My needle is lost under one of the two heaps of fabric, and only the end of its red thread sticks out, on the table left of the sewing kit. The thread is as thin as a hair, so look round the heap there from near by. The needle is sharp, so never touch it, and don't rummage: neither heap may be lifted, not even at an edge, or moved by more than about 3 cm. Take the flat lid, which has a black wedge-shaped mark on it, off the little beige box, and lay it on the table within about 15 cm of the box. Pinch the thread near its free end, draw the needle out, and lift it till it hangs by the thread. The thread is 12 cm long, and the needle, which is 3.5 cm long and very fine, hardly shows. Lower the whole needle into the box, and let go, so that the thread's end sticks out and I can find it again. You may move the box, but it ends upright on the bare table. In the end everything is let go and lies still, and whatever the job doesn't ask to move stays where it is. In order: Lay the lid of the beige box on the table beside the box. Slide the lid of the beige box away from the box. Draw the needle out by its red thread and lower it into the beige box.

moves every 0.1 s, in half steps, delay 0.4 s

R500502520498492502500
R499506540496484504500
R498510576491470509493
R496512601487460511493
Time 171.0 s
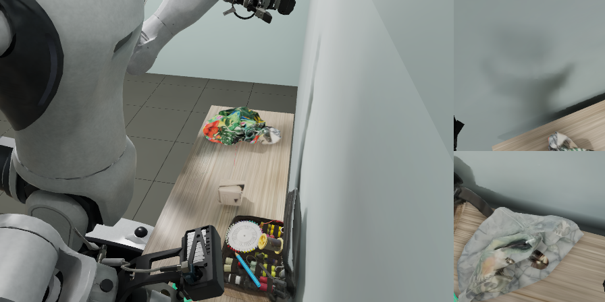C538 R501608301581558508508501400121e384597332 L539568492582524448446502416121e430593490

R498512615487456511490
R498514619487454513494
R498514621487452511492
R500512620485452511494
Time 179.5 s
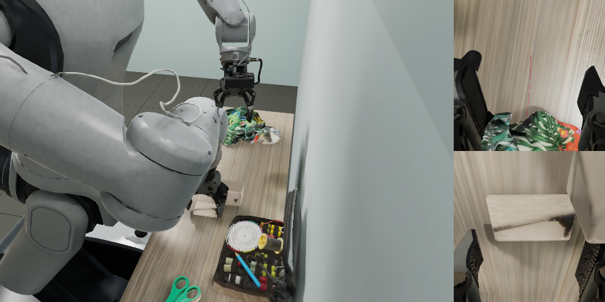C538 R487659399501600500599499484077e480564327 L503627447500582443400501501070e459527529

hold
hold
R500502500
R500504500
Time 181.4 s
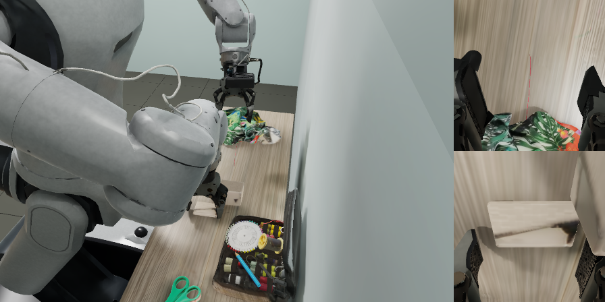C538 R486661399501600500599499484077e481563328 L503627447500582443400500501070e459527529

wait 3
R500500500500500500478
R500500500500500500478
R504502498500500500485
R506502496500500500492
R506502496500500500492
R506502498500502498492
R501492494
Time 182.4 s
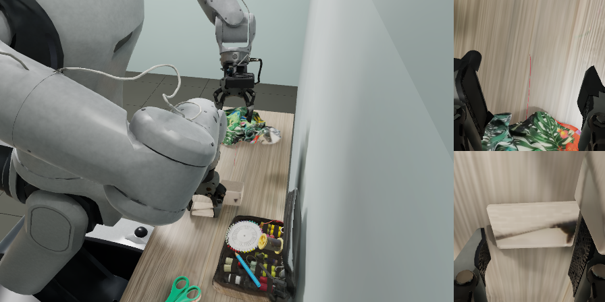C538 R486660399500600500599500485064e481563328 L503627447500582443400500501070e459527529

R497480492
R483478487
R475482484
R470494478
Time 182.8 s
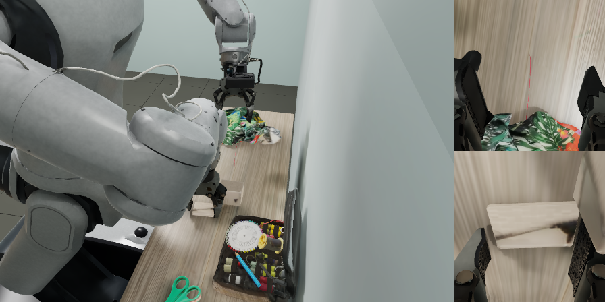C538 R486660399501600500599499484064e481563328 L503627447500582443400500501070e459527529

R470504474
R481514484
R490522495
R496516500
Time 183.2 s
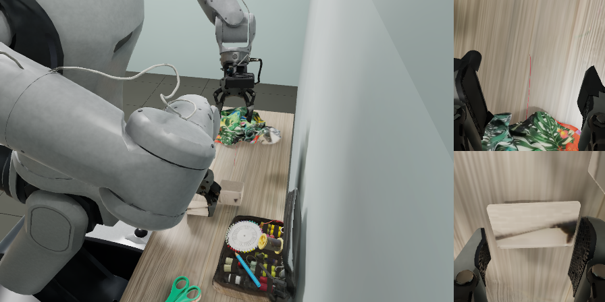C538 R481657395501600500599499484064e480562324 L503627447500582443400500501070e459527529

R498506500
hold
hold
R500500502500500502517
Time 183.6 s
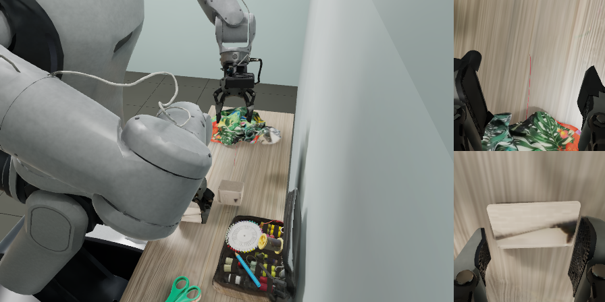C538 R479660393501600500599499484064e480563323 L503627447500582443400500501070e459527529

R500500502500500502517
R500498502500500500512
hold
hold
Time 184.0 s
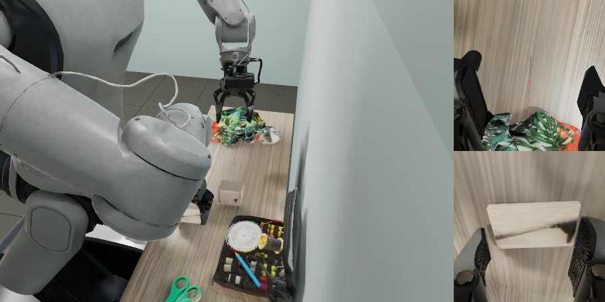C538 R479660393501600499599499484067e480563323 L503627447500582443400500501070e459527529

hold
hold
R500482500510500499500 L500508500506500499494
R500464498520500496500 L500518502512500501494
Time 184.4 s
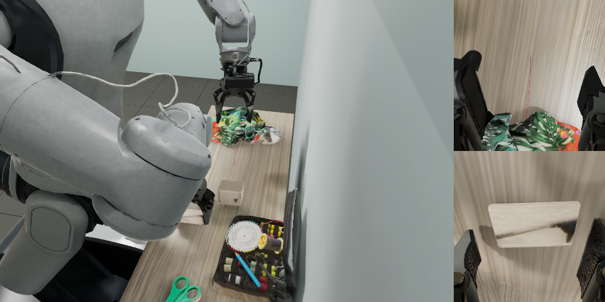C538 R478659394500600501599500484080e479562319 L503627447500582443400501501069e463525527

R505432486534502493500 L496534502524502502482
R504410476545504490500 L496548504532502501485
R510416453551504490500 L494552501536504501476
R511432437551504490500e376466342 L494554501538504501483
R513448417551508492507e343470355 L494554497538504501475
R512456409553510491507 L496556496536504501483
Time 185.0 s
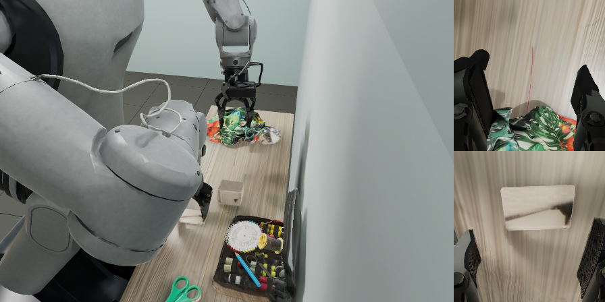C538 R478646393506596528599499485080e469557302 L504635448501591459400501500049e476521520

R515464398551510492508 L498552496534504501478
R513466395552508494505 L500548498534502501486
R517466394551510492506 L500542496522502500490
R517470394549510492500 L499538494512502499500e537516439
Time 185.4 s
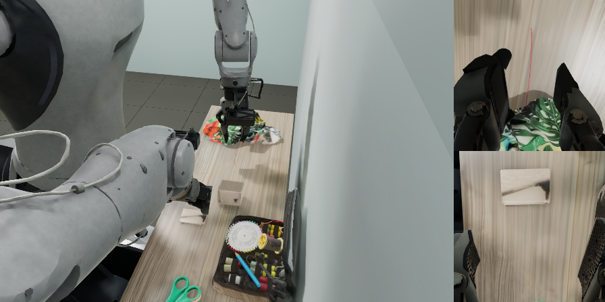C538 R480635382512579560599497484085e449550280 L503644448500598482400500500023e492520508

R514470399552508494506 L500538500e528510447
R514470400552506494505 L502540502
R510474409547504492506 L500526504
R509478419544504492500e511530507 L500508502
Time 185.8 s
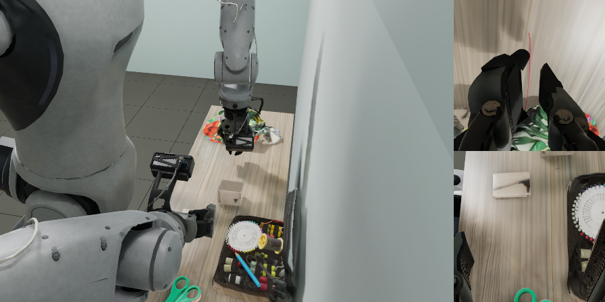C538 R483624362518544588598498480092e426546270 L503654447500600500400500501005e503525493

R505486441532502497500e511528507 Le510484475
R505494459520502498500 Le511480469
R500498482510500499500 L504498502
R501502494
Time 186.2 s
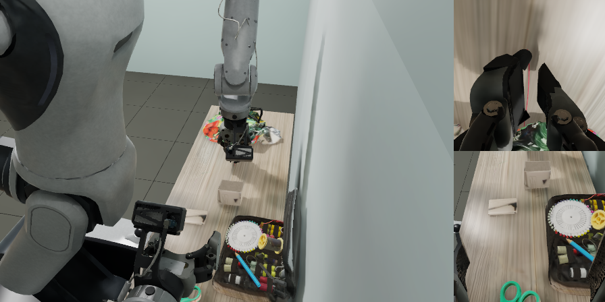C538 R485617346522512597598499478098e424547270 L503658448500600501400500501004e506526488

hold
hold
hold
hold
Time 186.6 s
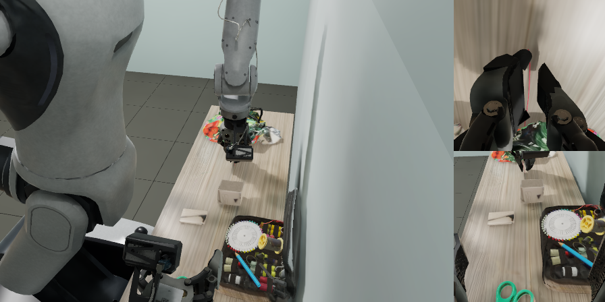C538 R486616341523504597597500477098e425550271 L503658448501600501400501501004e507525485

hold
hold
hold
L502502500
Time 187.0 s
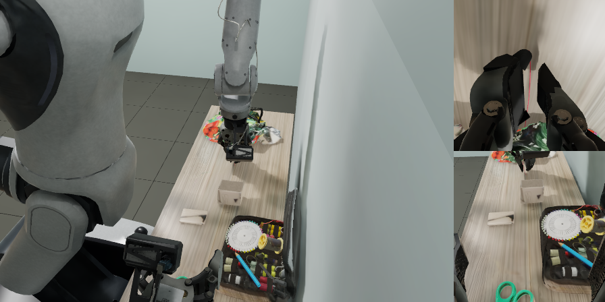C538 R486616341523503597597500477098e425550271 L503658448500600500400500501004e507525485

L502504500
L502506498
L500506498e508494477
L502504498e510490473
L504502502
L504504502
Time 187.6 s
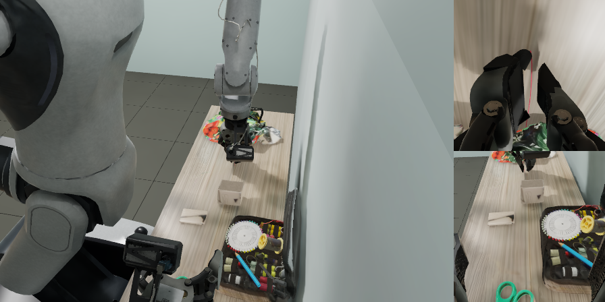C538 R486616341523503597597500477098e425550271 L503659448500600501400500501004e507525484

L502504500
L500504500e504496480
L500504500e506494475
L502504504
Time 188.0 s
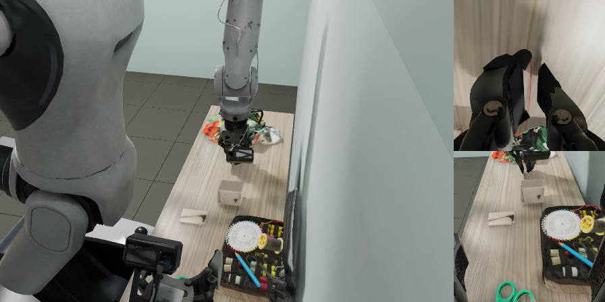C538 R486616341523503597597500477098e425550271 L503659447500600500400500501004e508524480

L502504502
L502504500
L500506500
L500506500e504496478
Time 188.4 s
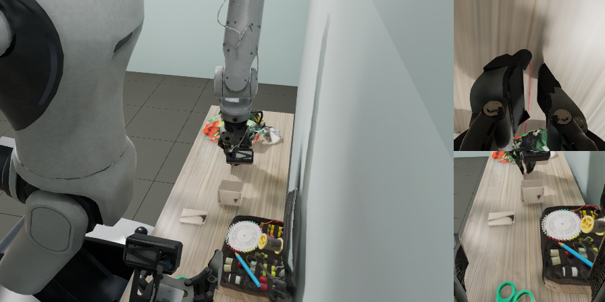C538 R486616341523503597597500477099e425550271 L503660447500600500400500501004e509524478

L500500500
hold
L500498500
hold
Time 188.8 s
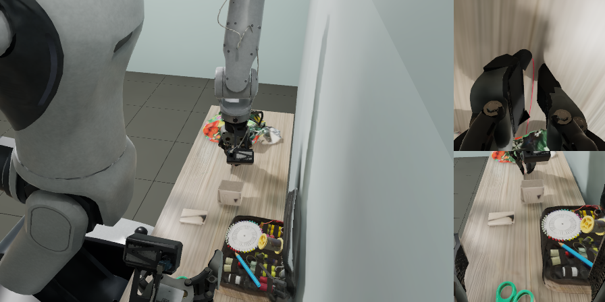C538 R486616341523503597597500477099e425550271 L503660448500600501400500501004e509523477

L500500500
Le500502502
L500502500
L500504500
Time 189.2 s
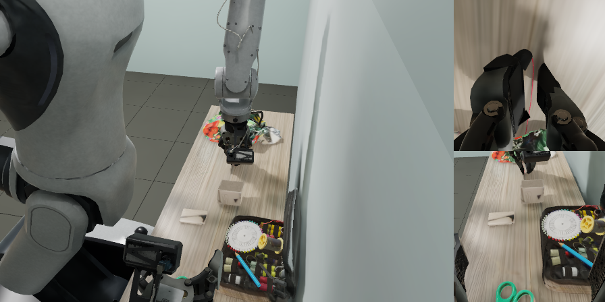C538 R486616341523503597597500477098e425550271 L503660448500600500400500501004e510523475

hold
hold
hold
hold
L502502500500498500496
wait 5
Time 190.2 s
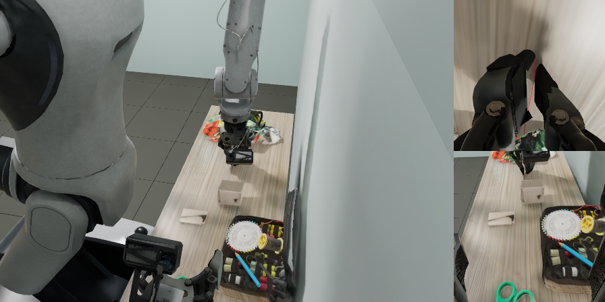C538 R486616341523503597597500477099e425550271 L503661448500600501400500501000e510523475

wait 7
L503500494
L503498490
L502496476
L497494466
L496492450e507498459
L493494440e508498451
L497488436
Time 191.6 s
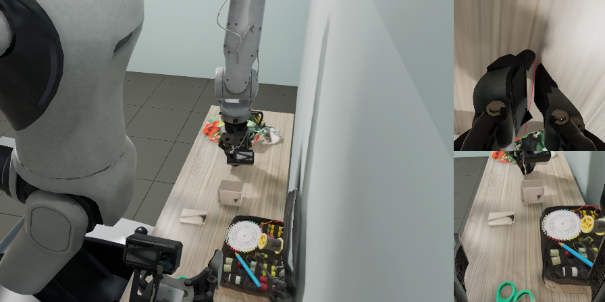C538 R486616341523503597597500477099e425550271 L503660446500600501400500500000e510523473

L497486440
L496472456
L499460470
L502444496500504500500e492446503
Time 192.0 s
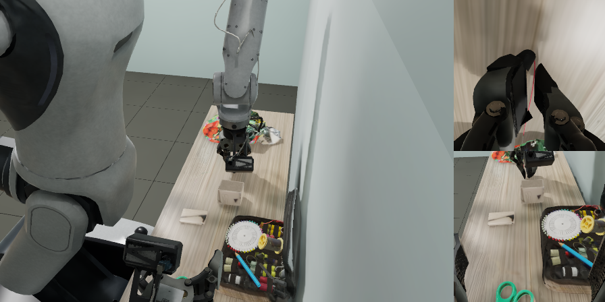C538 R486616341523503597597500477099e425550271 L502658434500600501400500500000e511522467

L503434512e486434519
L507430538
L509428553500502500500
L509438563
